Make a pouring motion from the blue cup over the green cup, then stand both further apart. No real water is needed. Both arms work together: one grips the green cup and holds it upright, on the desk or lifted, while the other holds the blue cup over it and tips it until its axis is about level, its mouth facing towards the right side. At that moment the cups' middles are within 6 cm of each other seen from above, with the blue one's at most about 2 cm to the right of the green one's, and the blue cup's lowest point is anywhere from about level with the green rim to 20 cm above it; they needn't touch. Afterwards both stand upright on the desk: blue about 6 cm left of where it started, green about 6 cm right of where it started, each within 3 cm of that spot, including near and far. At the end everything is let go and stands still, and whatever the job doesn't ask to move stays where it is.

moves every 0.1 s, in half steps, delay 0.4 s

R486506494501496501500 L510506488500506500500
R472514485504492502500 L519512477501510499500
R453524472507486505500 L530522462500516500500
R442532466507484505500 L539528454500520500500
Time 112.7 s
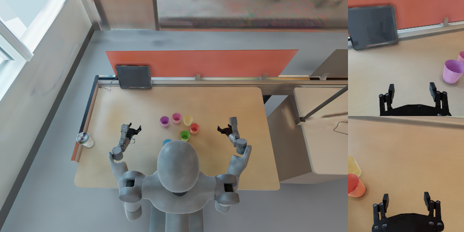C561 R593798394483558580598499521072e580792272 L429799396528530591596497472071e438790262

R449532468504488504500 L536528456500518500500
R446532468505488506500 L537530455500516500500
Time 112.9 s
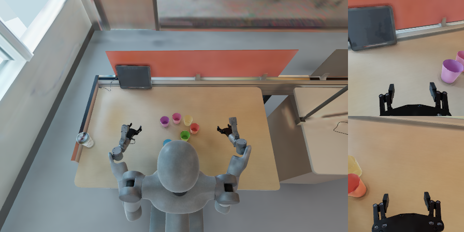C561 R592799393482557580597499523072e579792271 L431800395530529591595497469071e438790261

R441532468505484506500 L542530451501518499500
R438538465505484506500e494486446 L543532450501520499500
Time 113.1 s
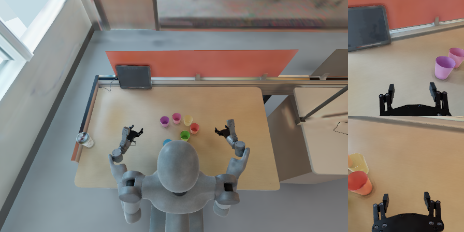C561 R587800391477554581596499528072e576792267 L434801391536528589593497463071e438789258

R438536465505486506500e500484446 L545532451500518500500
R441544462504486504500 L546532453500518500500
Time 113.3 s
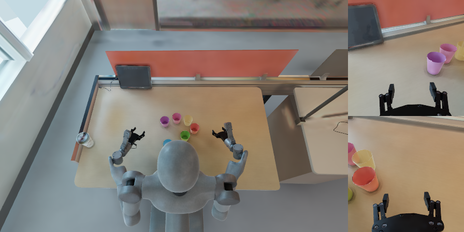C561 R582803388472552581595500532072e573791262 L438804387541528587591498458071e437788255

R439540466504484504500 L546532453499520499500
R438542467504484504500 L545534454499520499500
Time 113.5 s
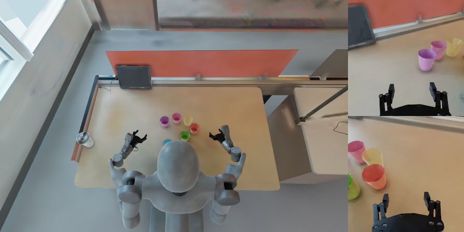C561 R575805386467548581593501538072e571791258 L442807382547527584587498451071e437787252

R436540469505484506500e513484467 L545534454501520499500
R438540470505486506500e521484470 L546534455501518499500
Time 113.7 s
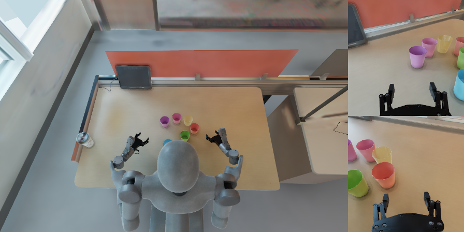C561 R569809382462546580590501543072e571789253 L447809377553526581584499446071e437786249

R439544472506484503500 L549536458500518500500
R436542474507484505500 L551536458500520500500
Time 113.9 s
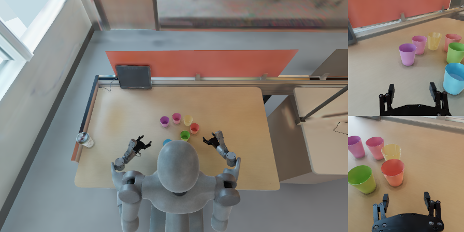C561 R564812380457543579588500548072e570788250 L452812372558526577580498440071e437785247

R439542477505484506500 L550536460500520500500e483494496
R462528486500492503500e520494495 L528524477500510500500e482494498
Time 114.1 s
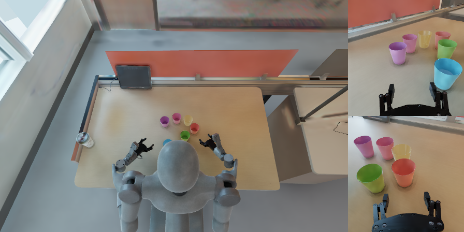C561 R557815377452540578585501552072e571787247 L456816368564525573575499434071e437784246

R469524493501494501500e525496501 L525522486500510500500
R464526493504490502500 L530524489500512500500
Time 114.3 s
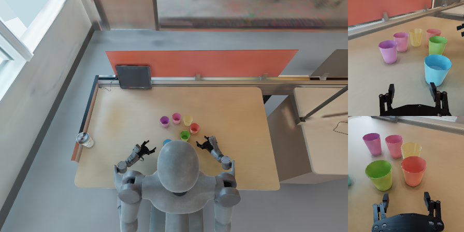C561 R551819375447537576582500557072e572786245 L461819364568525569571499430071e437784245

R462528494503490503500 L533524489500512500500
R470518500504492502500 L527518491501510499500
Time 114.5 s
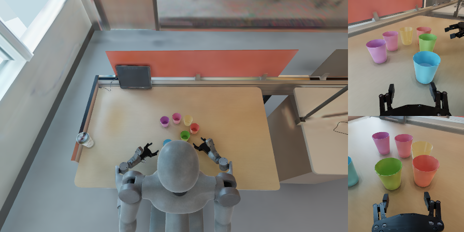C561 R546822373443534575580501560072e572786245 L466822360572525564567499425071e435783245

R476514500504494502500 L520514492501508499500
R483512499e515500508 L514510495e481496506
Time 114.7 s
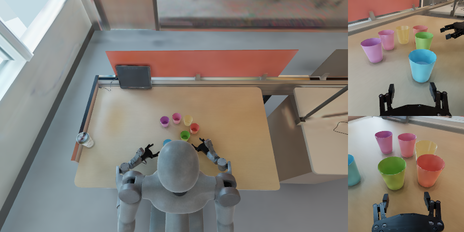C561 R543824373441534574578500562072e574785245 L468824359574525562564499423071e434783245

R486510502501496501500e518500511 L513510499500504500500e478496506
R489510502 L510512499
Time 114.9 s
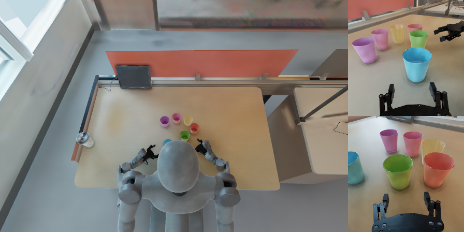C561 R539827372439532572576500565072e574786246 L471827357577524559561500421071e434784247

R488508505501496501500 L510508502500504500500
R488508505 L511508503
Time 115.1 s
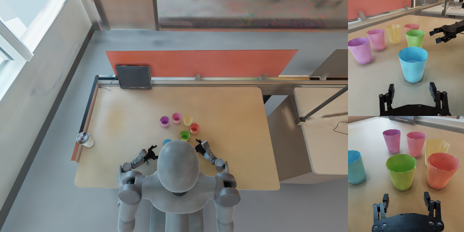C561 R537828372437531572575500566072e574786247 L473828357578523558559500420071e434784248

R490508507501496501500 L511508503500504500500
R488506505 L508506503500504500500
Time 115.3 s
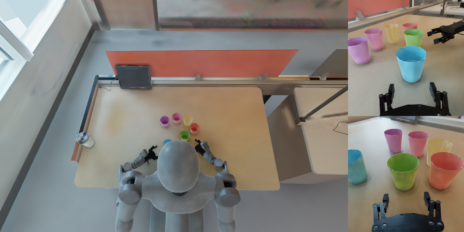C561 R536829372436530571574500567072e576786248 L474829357579524556558500419071e432784248

R493502504 L506504503
R496500501e508500503 Le488498505
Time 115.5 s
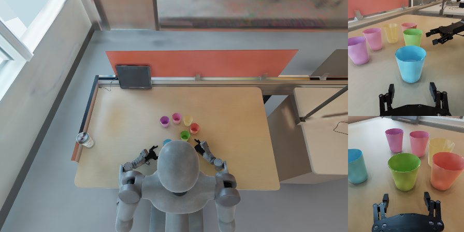C561 R535830373436530570574500568072e576787249 L475830357580524556557500418071e432784249

Le489498502
hold
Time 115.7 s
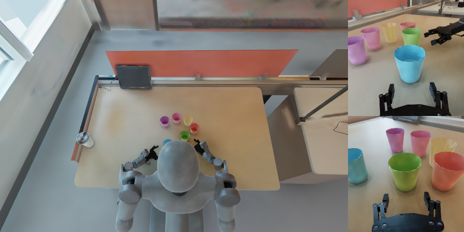C561 R534831373435530570573500568072e576787250 L476830357580524555556500417071e432784250

hold
hold
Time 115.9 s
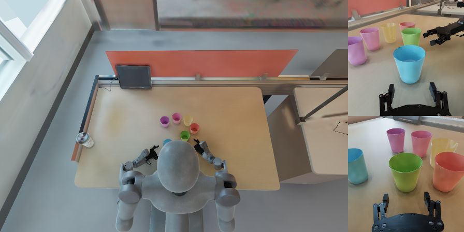C561 R534831373434529570573500569072e576787250 L476831357581524554556500417071e431785250

R484512520501498499500 L519510515
R471522537 L538520530
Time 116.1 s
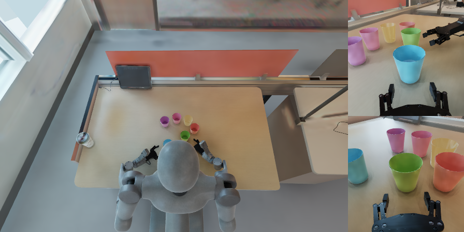C561 R534831373434529570573500569072e577787250 L476831357581524554556500417071e430784251

R477512532 L533512524
R477506529 L527506521
R476508527 L529508523
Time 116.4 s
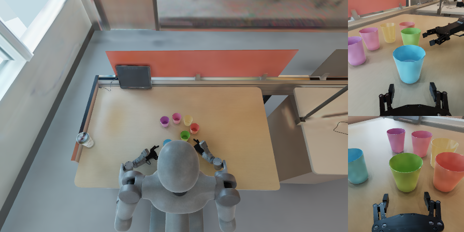C561 R533832374434529569573500569072e577788251 L477831358581524554556500417071e431785251

R473506527 L532506523
R478504523e506506524 L525504518
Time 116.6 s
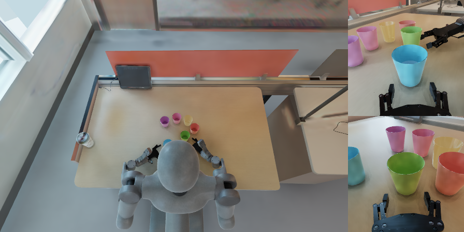C561 R531834377434529569572500569072e576789255 L481833360581524554556500417071e432786254

R482504519e512504522 L521504514
R492504510 L514502509
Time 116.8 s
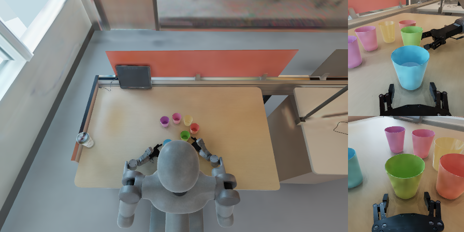C561 R529835380434529569572499569072e575790257 L483834362581524554556500417071e433787255

R494504508 L510502508
R491504508 L511502509
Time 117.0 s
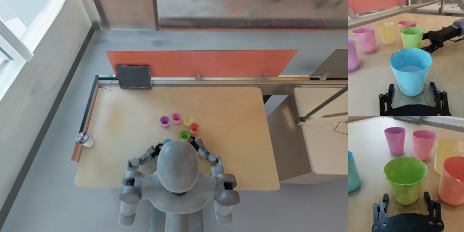C561 R526835382434529569572499569072e574791260 L486835364581524554556500417071e435788257

R490502509 L514502509
R490502509 L512502508
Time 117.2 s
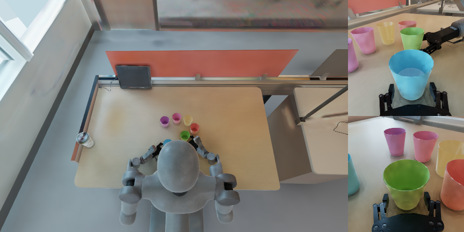C561 R524836384434529569572499569072e575791261 L488835365581524554556500417071e436789258

R491504511 L511502509
R491504508e509500513 L510502508
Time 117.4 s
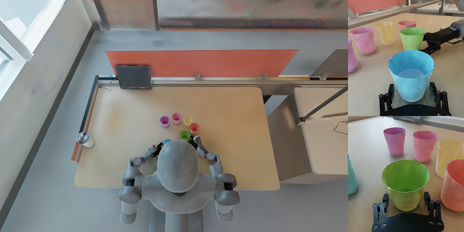C561 R524836385434529569572499569072e575791262 L488836366581524554556500417071e436789259

R496502504500498500460e512500508 L505500506500502500460
R500502500500498500460 L501500501500502500460
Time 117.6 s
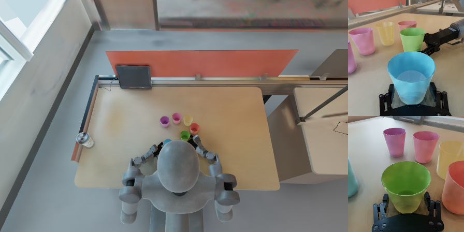C561 R523836386434529569572499569072e575792263 L490836367581524554556500417071e437789259

R501500501500500500460 L501500501500500500460
R503500500500500500460 L500500500500500500460
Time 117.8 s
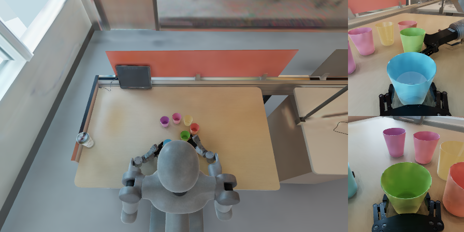C561 R522836387434529569572499569072e574792264 L491836367581524554556500417071e437790260

R503500500500500500460 L500500500500500500460
hold
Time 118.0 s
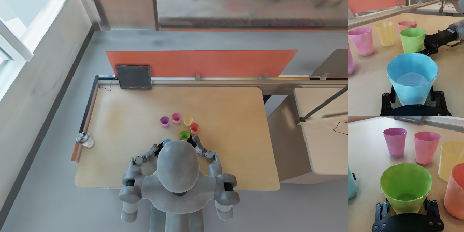C561 R521837387433529569572499570061e575792265 L491836368581524554555500417061e437790261

hold
hold
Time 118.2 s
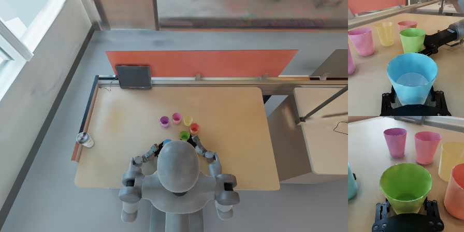C561 R521837387433529569572499570061e575792265 L491836368581524554555500417061e437790261

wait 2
R500496500 L501486504
R500492500500496500490 L501472510
R497480500500492500490 L499448520501496499490
R496470501501488499490 L497434527501492499490
R497476503501492499490 L498452521503494500490
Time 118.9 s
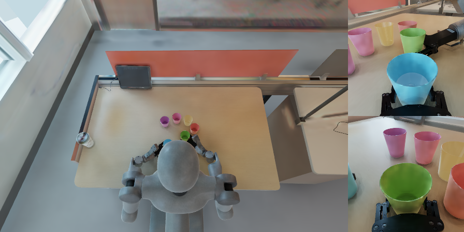C561 R522837387433529569572499570061e576792265 L491836368581524553555500417061e437790261

R486480505501490499490 L499450523504490502460
R470480503500486500490 L496442528501480504460
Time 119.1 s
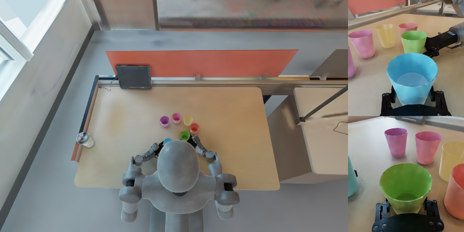C561 R521836386432529567570500571061e576792266 L492833369581524554555499417061e437790260

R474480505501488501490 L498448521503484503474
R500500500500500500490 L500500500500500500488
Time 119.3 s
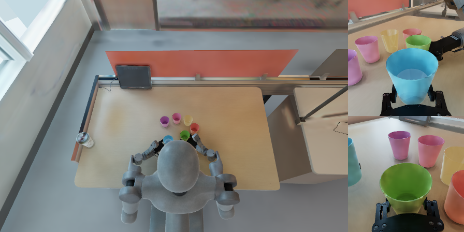C561 R521833386430529565568500574061e578791266 L491827372580524556557499418052e437790260

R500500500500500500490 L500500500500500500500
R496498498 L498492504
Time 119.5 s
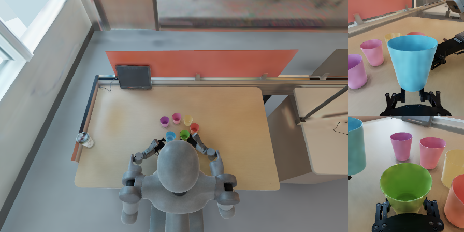C561 R520832387427530562565499576061e578792268 L491823374576525559561500421020e438789258

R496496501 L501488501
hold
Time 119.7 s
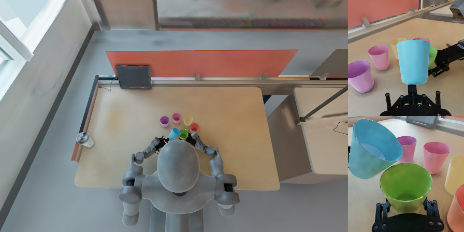C561 R518830387426529560563499578061e579792270 L491819376574525562564501423000e440789257

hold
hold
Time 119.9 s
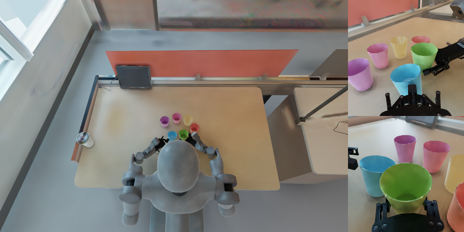C561 R518831387426529560563500578061e579792269 L491819376574525562564501423000e439789257

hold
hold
